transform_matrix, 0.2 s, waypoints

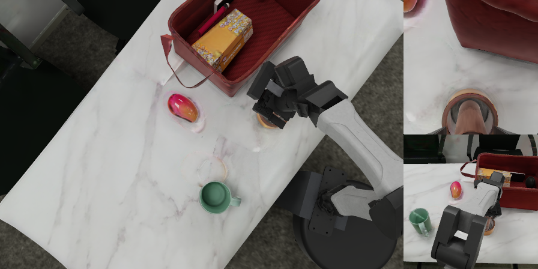R 236 -202 79, 33 -7 -94, -21 -98 0, 65. Camera 391 17 944, 3 -10 -99, -95 -31 0
matrix: 0.919 -0.207 0.335 0.236 -0.194 -0.978 -0.072 -0.202 0.342 0.002 -0.940 0.079; gripper: 0.065

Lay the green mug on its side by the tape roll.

matrix: 0.918 -0.205 0.339 0.232 -0.191 -0.979 -0.076 -0.202 0.347 0.005 -0.938 0.094; gripper: 0.064
